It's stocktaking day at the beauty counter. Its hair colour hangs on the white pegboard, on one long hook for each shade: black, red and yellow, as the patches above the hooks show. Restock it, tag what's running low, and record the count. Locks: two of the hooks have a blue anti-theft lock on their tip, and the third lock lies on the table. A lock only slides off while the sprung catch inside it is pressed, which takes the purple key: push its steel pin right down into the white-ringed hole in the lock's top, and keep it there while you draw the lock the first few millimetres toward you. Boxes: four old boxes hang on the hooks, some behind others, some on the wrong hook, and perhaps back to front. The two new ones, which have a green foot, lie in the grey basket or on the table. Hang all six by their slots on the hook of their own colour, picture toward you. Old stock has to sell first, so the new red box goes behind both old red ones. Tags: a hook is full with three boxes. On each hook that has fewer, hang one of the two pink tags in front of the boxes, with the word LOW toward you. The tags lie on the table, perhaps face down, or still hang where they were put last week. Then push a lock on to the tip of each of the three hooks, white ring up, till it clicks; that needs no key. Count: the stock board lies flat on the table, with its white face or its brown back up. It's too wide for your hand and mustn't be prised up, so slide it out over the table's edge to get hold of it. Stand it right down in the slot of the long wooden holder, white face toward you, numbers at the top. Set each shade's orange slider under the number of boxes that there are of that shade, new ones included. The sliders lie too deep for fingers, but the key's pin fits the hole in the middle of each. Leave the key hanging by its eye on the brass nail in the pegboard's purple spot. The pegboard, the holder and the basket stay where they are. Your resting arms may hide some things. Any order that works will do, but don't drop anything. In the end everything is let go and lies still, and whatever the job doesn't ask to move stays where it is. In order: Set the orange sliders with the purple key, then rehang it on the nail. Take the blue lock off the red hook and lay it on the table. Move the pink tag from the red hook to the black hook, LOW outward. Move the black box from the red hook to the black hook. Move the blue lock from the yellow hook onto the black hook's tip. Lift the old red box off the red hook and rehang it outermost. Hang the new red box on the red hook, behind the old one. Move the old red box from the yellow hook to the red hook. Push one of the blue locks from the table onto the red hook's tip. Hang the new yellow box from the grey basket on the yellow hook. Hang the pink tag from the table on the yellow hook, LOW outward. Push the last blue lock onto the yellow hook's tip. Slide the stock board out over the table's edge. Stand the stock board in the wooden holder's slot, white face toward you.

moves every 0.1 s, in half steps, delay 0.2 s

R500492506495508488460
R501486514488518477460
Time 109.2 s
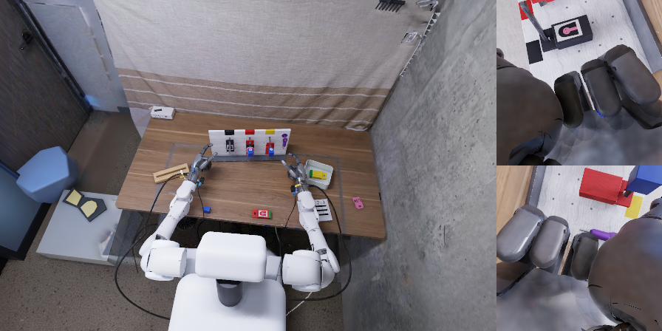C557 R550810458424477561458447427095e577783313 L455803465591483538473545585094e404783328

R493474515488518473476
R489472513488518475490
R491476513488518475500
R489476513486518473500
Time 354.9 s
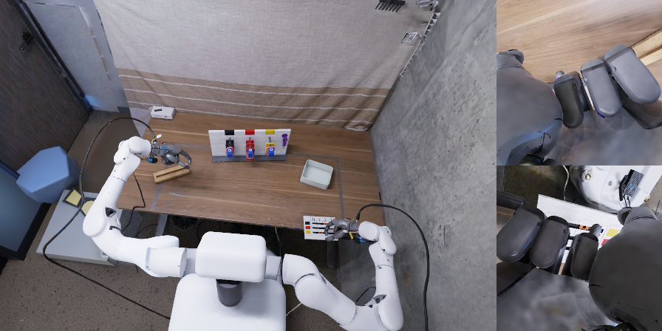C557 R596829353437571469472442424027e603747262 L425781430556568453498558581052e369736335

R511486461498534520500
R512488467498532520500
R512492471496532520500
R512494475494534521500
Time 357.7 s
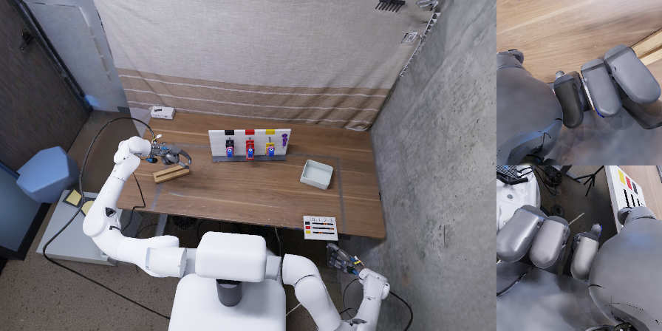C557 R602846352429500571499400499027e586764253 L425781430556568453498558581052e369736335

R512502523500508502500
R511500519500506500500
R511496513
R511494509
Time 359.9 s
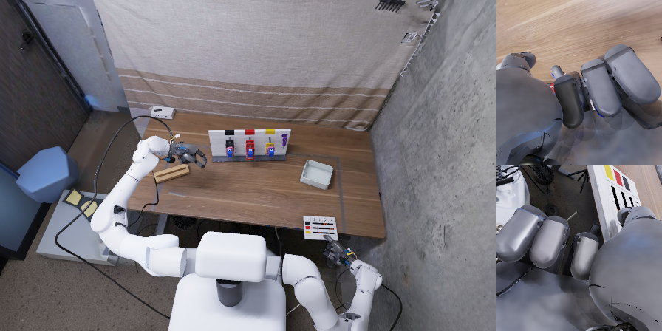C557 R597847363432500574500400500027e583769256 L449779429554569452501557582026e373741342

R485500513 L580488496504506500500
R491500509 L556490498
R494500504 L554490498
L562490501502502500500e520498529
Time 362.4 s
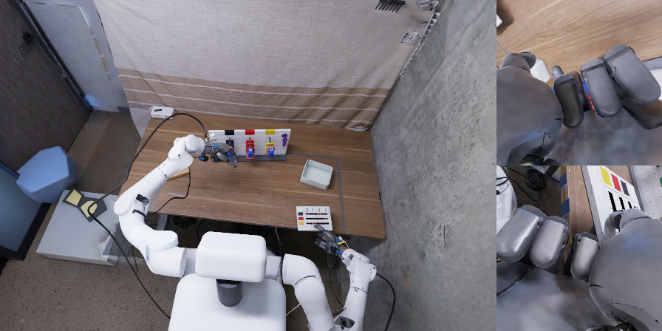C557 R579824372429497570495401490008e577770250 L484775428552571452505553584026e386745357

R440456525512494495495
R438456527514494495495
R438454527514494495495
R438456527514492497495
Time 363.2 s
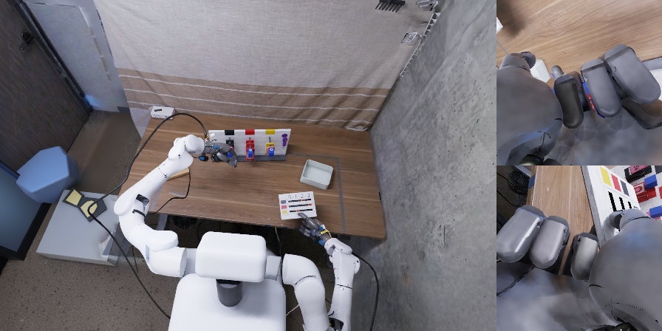C557 R558809382423492564489404474008e570773249 L484775428552571452505553584026e386745357

R432466529518492497495e494508506
R430470531520492499495
R428474531520492499495
R428476529520492499495
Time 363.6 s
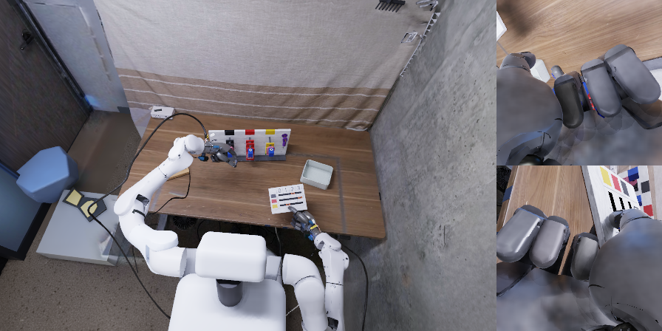C557 R545803388420486559488408462008e568776251 L484775428552571452505553584026e386745357

R426478530522492498495
R426482530522492498495
R426484530522492500495
R426488530522492500495
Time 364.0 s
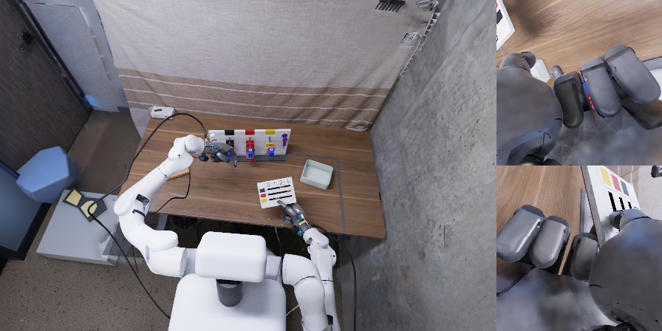C557 R532800394417481552487415449008e565779254 L484775428552571452505553584026e386745357

R426494530522492500495
R426496530524492502495
R426500532524494502495
R428504529524494502495
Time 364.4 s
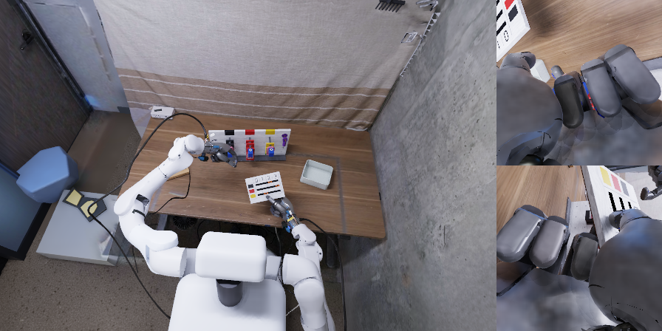C557 R518798400414474544489425435008e562783259 L484775428552571452505553584026e386745357

R434504527522494502495
R455504517514496501495
R465506515510496501495e494512529
R469506514512496501495e494512529
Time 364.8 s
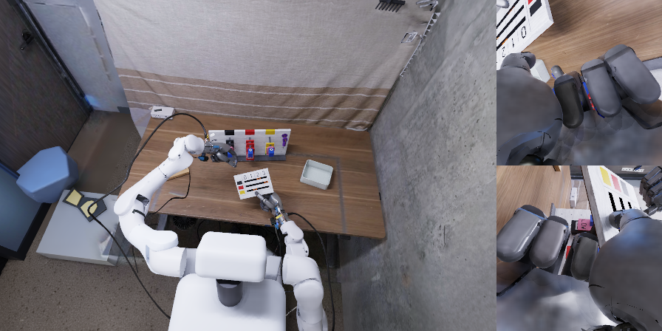C557 R507799405413468537492435424008e558787266 L484775428552571452505553584026e386745357

R469508514512496501495
R475506512510498501495
R479504510508500501495
R482502507506498502495
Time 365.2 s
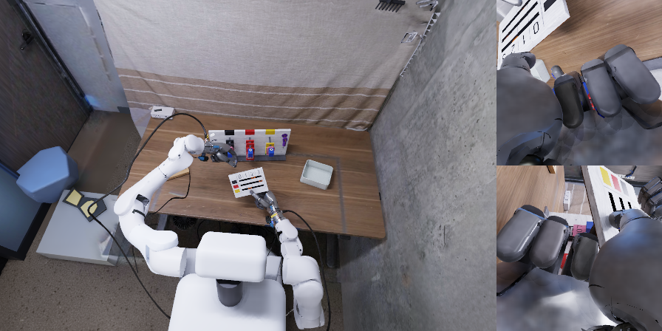C557 R501801407412465533494441419008e556789271 L484775428552571452505553584026e386745357

R484502507506498502495
R486502507506500500495
R484502507506500500495
R486500507
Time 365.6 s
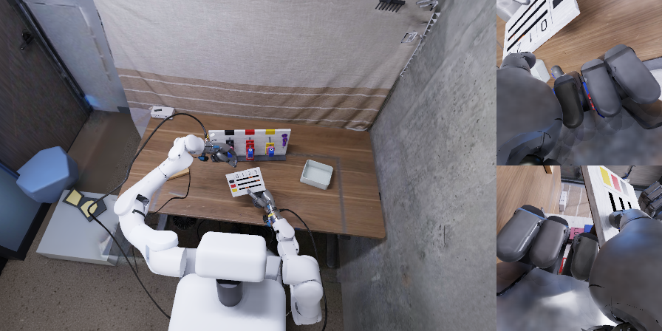C557 R498802409412463531494444417008e554791274 L484775428552571452505553584026e386745357

R492498505
R498496502
R500496500
hold
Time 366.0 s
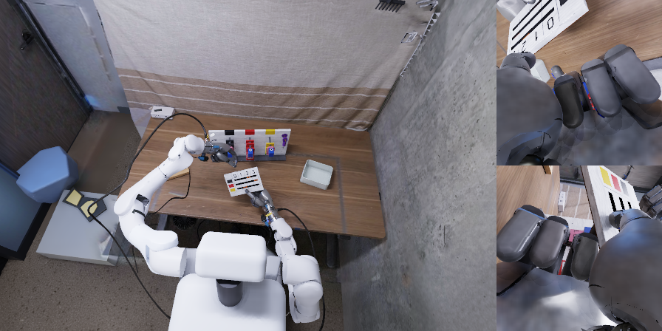C557 R497803409412463530494445416008e553791275 L484775428552571452505553584026e386745357

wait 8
L511516491498502498500
L521530482
L517528483
L517526481
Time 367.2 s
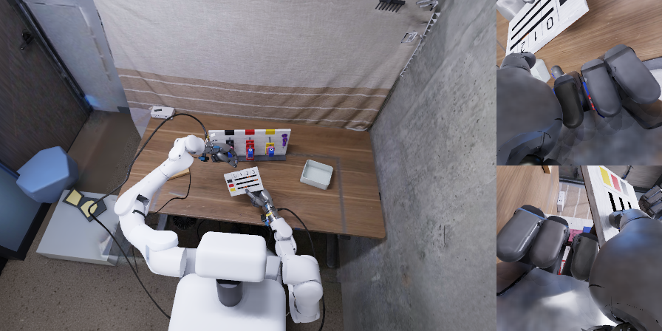C557 R497802409412463530494446416008e553791275 L485777427552570452506553584026e387746357

L515524485
L513522485
L511520487
L509516489
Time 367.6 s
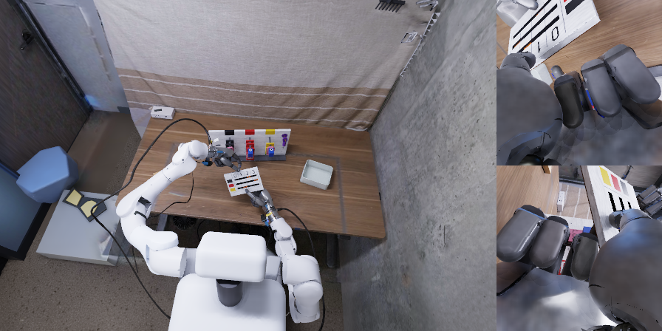C557 R497802409412463530494446416008e553791275 L488781424552570451507554584026e388748356

L511516487
L505512492
L505510492
L506512494
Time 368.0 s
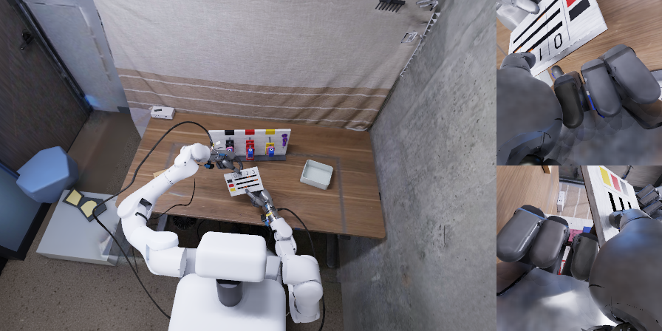C557 R497802409412463530494446416008e553791275 L490783423552570451507554584026e388750355

L507514491
L507514489
L505508492
L502504496
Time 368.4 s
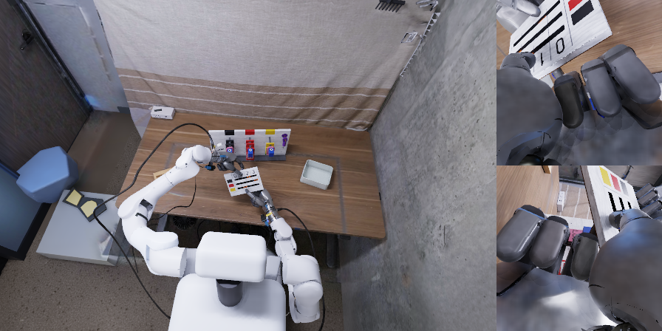C557 R497802409412463530494446416008e553791275 L491785421552570451507554584026e388751355

L500504500498500500473
L500504500498500500473
L500502500500500500495
L498502498500500500495
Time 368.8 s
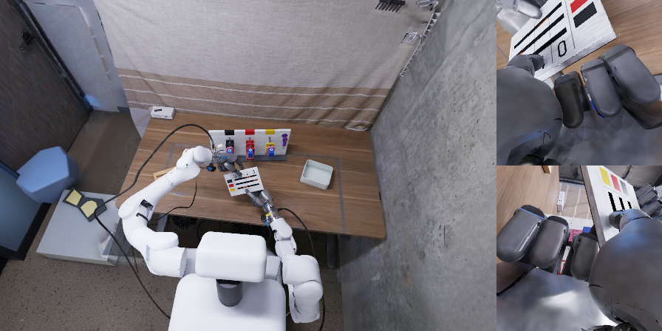C557 R497802409412463530494446416008e553791275 L492785421552570451507554584008e388751355

L498502498500500500495
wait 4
R500500502502498500522
R500500502502500500522
R502500502500500500513
R500504500
R500504498
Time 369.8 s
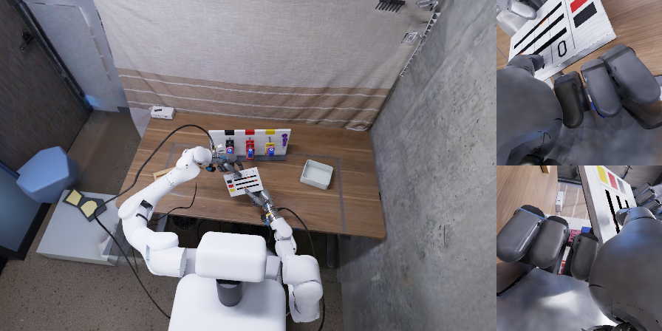C557 R497802409412462529495447416024e553791276 L491786421552570451506554584008e388751355

hold
hold
R519512493
R539520487
R551526484
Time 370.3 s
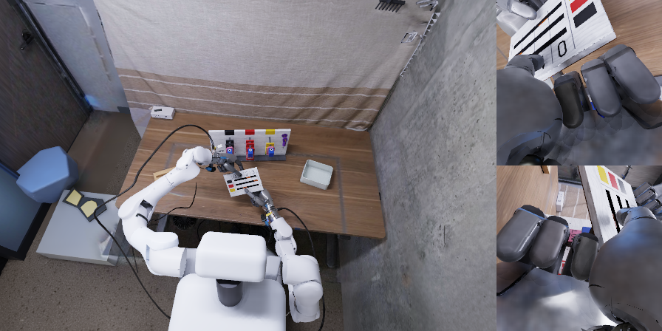C557 R497802409412462529496447416024e554791275 L491786421552570451506554584008e388751355

R551526484
R531516490 L472494502504496500495
R512508497 L442492504510490501495
L422494506512486503495
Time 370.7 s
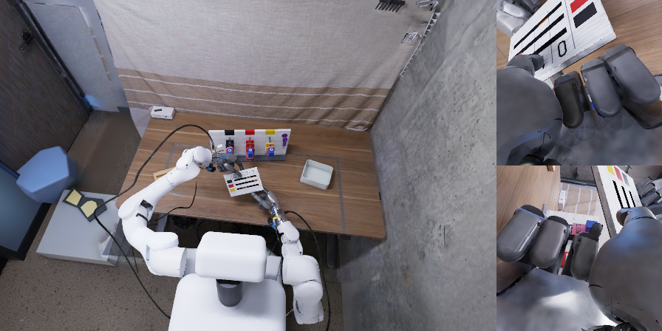C557 R506806406412463529495446416024e556790274 L490785421553570452506553584008e386751353

L420498504510486503495
L422502508510488503495
L423504510512488505495
L423506510510488505495
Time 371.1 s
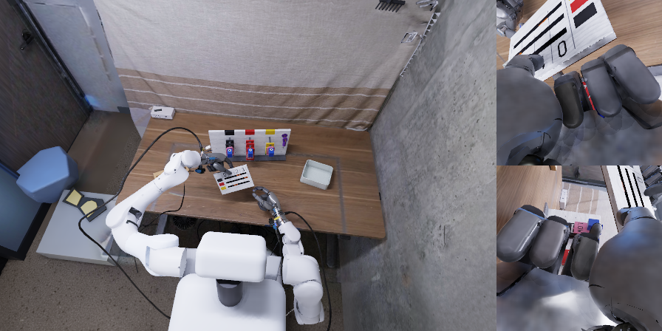C557 R506806406412463529495446416024e557790274 L474783423556575465496545589008e377748342

L423508510510490505495
L421510512511488507495
L421512512509488507495
L425514514509490507495
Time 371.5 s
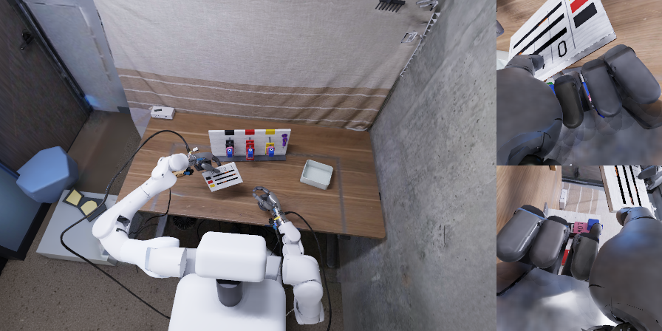C557 R506806406412463529495446416024e557790274 L461783426556579474489538592008e371745334

L423514516509490509495e487500457
L423518518509490509495e491510461
L429518517509492507495
L427520518509492507495
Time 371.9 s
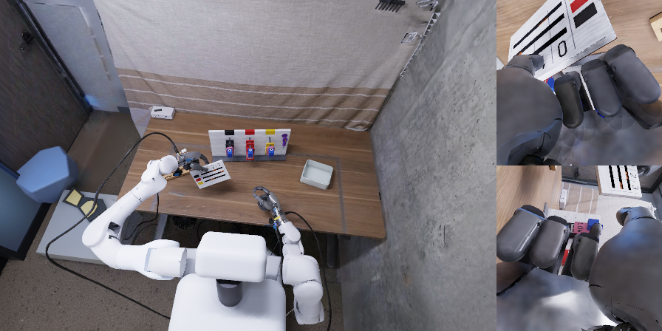C557 R506806406412463529495446416024e557790274 L446785429553583484481530593008e367742326

L423520522509492509495
L423524522507492512495e502522476
L428524523507492512495e504530480
L436522523507492508495
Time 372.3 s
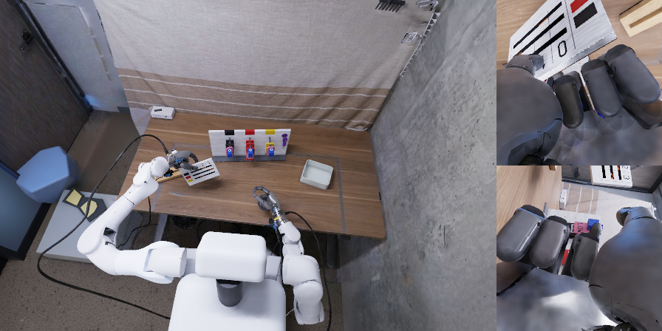C557 R506806406412463529495446416024e557790274 L430788435546588493474521594008e366743320

L434524525507494510495
L432526527507494510495
L432526527505494510495e506518496
L432528529505496512495e508522499
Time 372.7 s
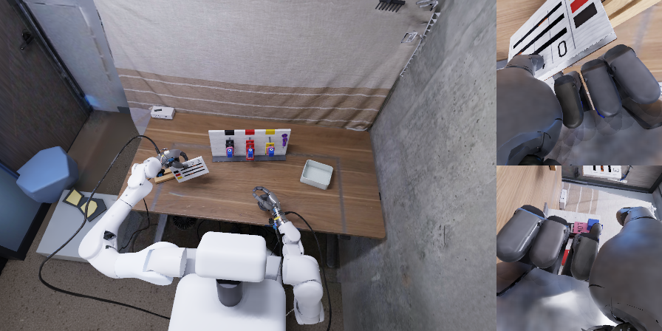C557 R506806406412463529495446416024e557790274 L419792439542591499470515594008e366746318

L436526531507496510495
L438526533507496510495
L436528531505496510495
L436530533505496510495
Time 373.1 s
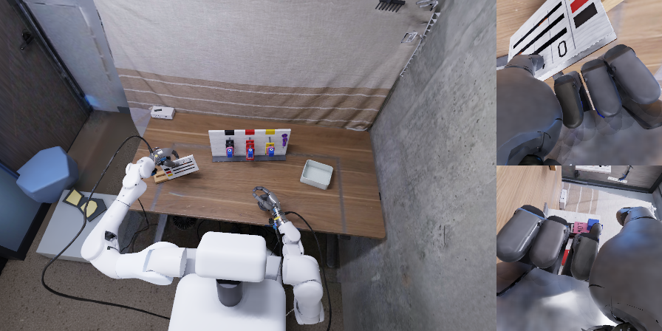C557 R506806406412463529495446416024e557790274 L406797445535594504466508594008e367748318

L440530533505498512495
L450528530503498510495
L460524525503498508495e511516517
L467518520502498506495e511516515
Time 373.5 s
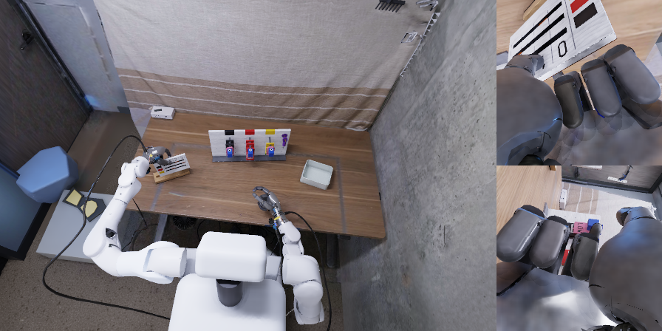C557 R506806406412463529495446416024e557790274 L393803452527596508464502593008e368749321

L481514513
L489516509
L492518507
L496520502
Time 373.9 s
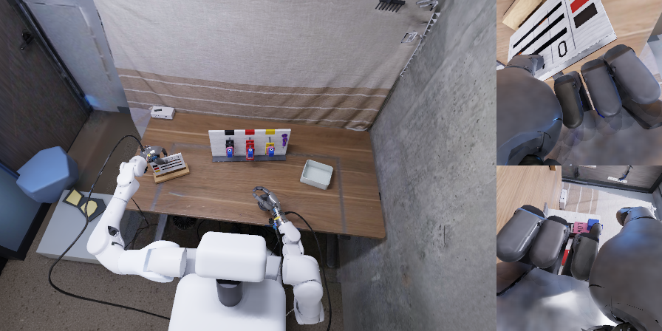C557 R506806406412463529495446416024e557790274 L390805455525596509464501593008e370751323

L496520500
L496518502500500502495
L496516502
L498516502
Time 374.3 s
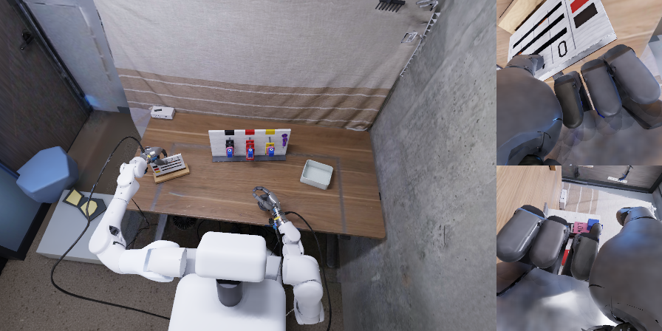C557 R506806406412463529495446416024e557790274 L389809455525596509463501593008e370752324

L498512500
L498506500
hold
hold
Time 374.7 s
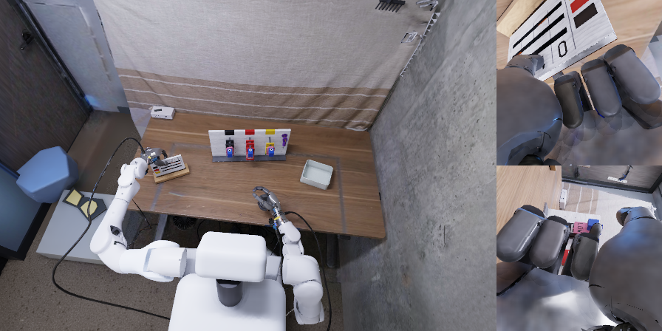C557 R506806406412463529495446416024e557790274 L389811455525597509463501593008e371753324

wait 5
L500504500502500502495
L500508502502498504495
L502514500
L504514500500496502495
L502508500
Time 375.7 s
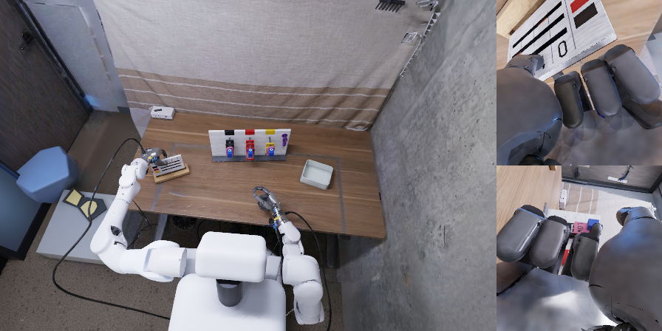C557 R506806406412463529495446416024e557790274 L389812456523597510463499593008e371753324

L504502498
L502502498
hold
hold
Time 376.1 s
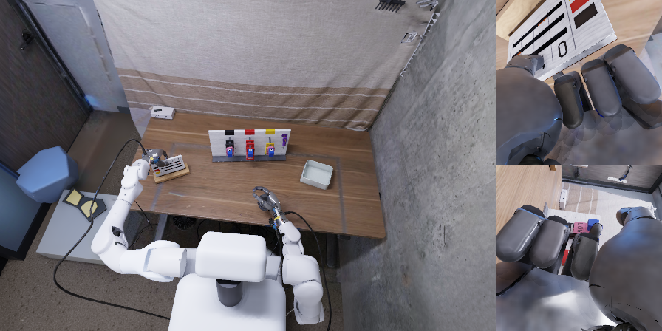C557 R506806406412463529495446416024e557790274 L389813456522597511461499592008e371754324

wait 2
L500502500
L500502500
L500504500
L500508500
L500512498
L500514500
L500516500
L502518500
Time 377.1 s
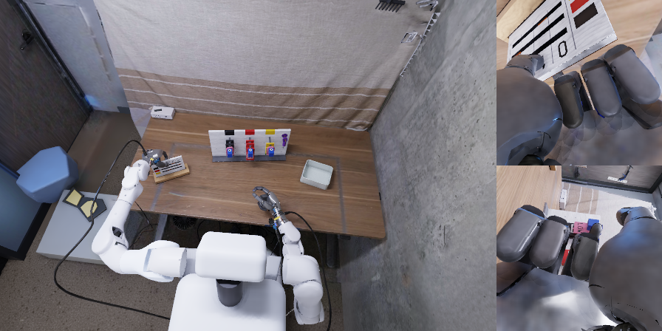C557 R506806406412463529495446416024e557790274 L389815456522597511461498592008e372755324

L500518500
L500510500
L500510500
L500514500
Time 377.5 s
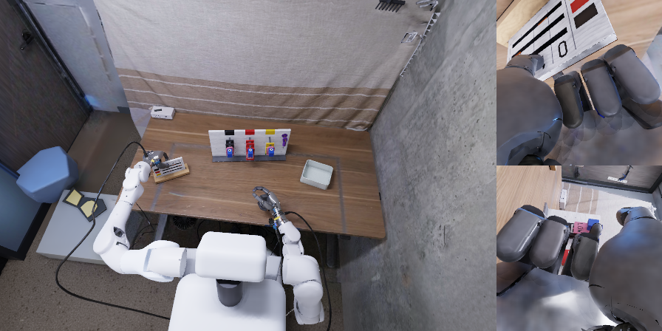C557 R506806406412463529495446416024e557790274 L389817456522597511461499592008e372756324

L500512500
L500504500
L502504500
L502504498
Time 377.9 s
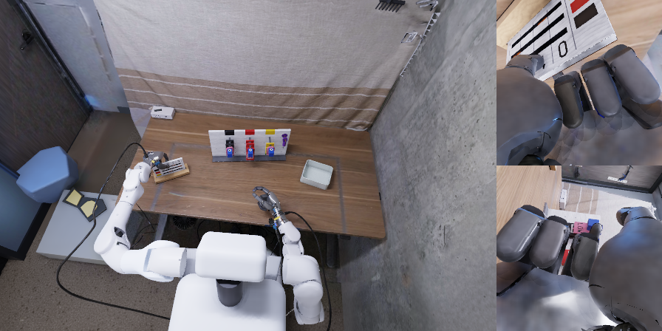C557 R506806406412463529495446416024e557790274 L389819456522597511461498592008e373756324

L502504498
L502504498
L500504498
L500504498
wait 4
L502502500500500500535
L502502500500500500535
L500502500500500500521
L496496502
L498494502
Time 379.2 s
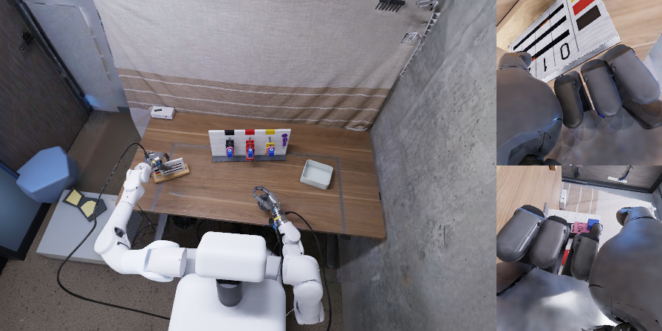C557 R506806406412463529495446416024e557790274 L389820456522597510461499592036e373757324

L498494502
L498496502
L494476498
L490454497
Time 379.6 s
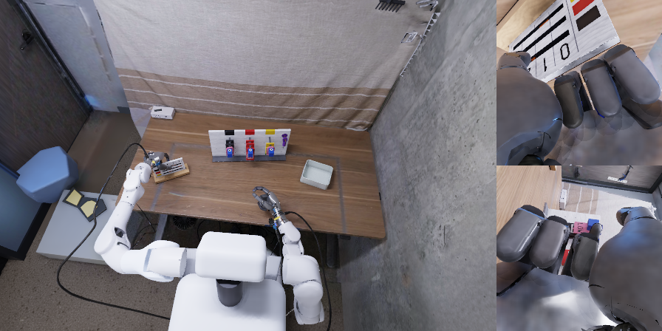C557 R506806406412463529495446416024e557790274 L389820456522597511461498592036e372756324

L485442493
L485442487
L486446475
L487446465
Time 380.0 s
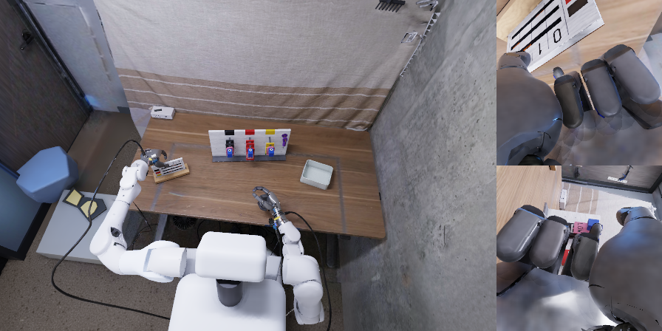C557 R506806406412463529495446416024e557790274 L387808454522597511461498592036e369751320

L487446459
L487446455
L490468471e494498470
L495490488e501510488
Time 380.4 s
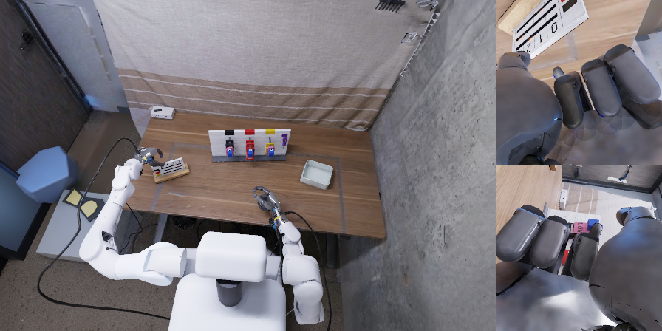C557 R506806406412463529495446416024e557790274 L385798447522597511461498592036e366747316

L504502496
hold
hold
hold
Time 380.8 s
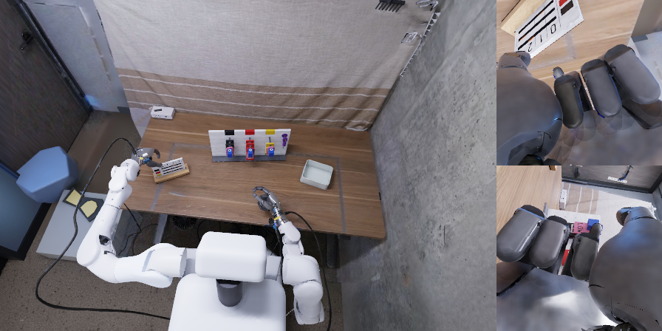C557 R506806406412463529495446416024e557790274 L384797446522597511461498592036e366747313

hold
hold
hold
hold
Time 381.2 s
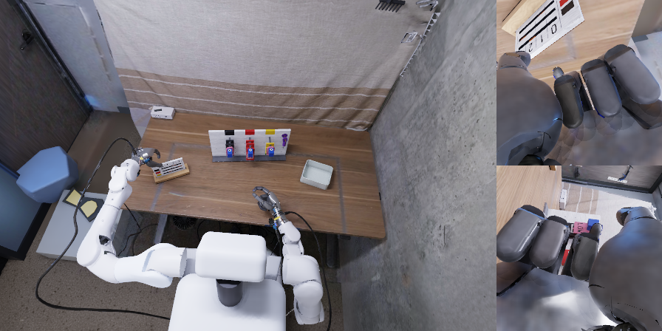C557 R506806406412463529495446416024e557790274 L384797446522597511461498592036e366747313

hold
hold
hold
hold
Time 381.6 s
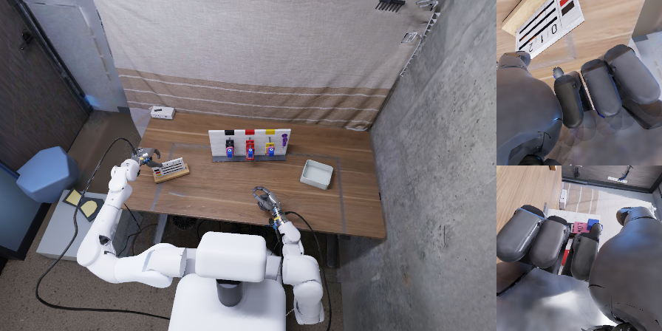C557 R506806406412463529495446416025e557790274 L384797446522597511461498592036e366747313

hold
hold
hold
hold
